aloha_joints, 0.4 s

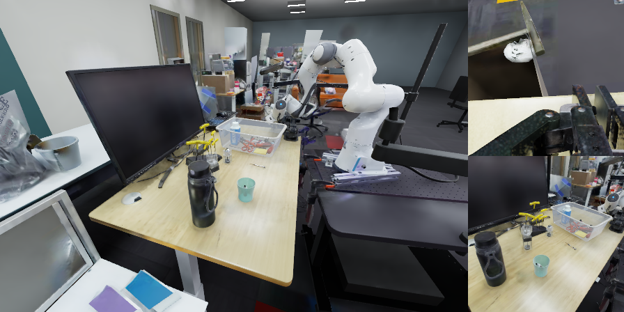R joints -67 46 11 -104 -118 152 -29, 359 -614 17, 4 -72 -69, -97 15 -21, 11. Camera 452 903 531, 14 -87 -47, -99 -16 0
[-1.178, 0.800, 0.195, -1.819, -2.055, 2.648, -0.514, 0.12]

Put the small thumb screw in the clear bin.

[-1.178, 0.639, 0.263, -2.042, -2.251, 2.513, -0.072, 0.00]
